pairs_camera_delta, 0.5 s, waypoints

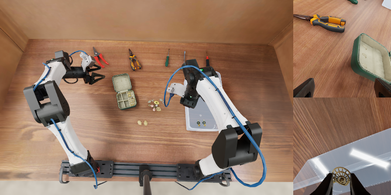R 191 24 776, 4 39 92, 42 -84 34, 20. L -245 -134 874, 82 -10 56, 44 74 -51, 68. Camera 857, 0 -37 -93

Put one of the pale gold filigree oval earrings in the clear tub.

R: position x=+69 y=+9 z=+11 rotation rx=+1.8 ry=+23.1 rz=+63.0 grip=-3 | L: position x=+0 y=+0 z=+0 rotation rx=+0.1 ry=+0.0 rz=+0.1 grip=+1
